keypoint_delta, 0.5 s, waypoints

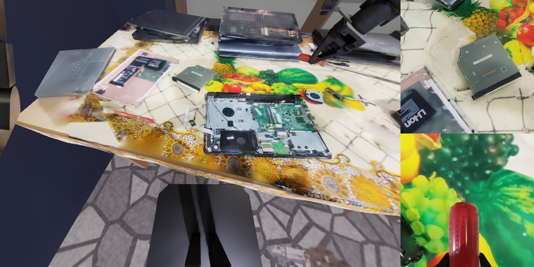R 372 194 394, -27 94 20, 56 -2 83, 18. L -189 49 399, 67 65 37, 49 -1 -87, 99. Base. Camera 295, 0 87 50, 100 0 0

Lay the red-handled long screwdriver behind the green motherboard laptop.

R372503513507500463464500448 L500500500500500500500500500 B500500500
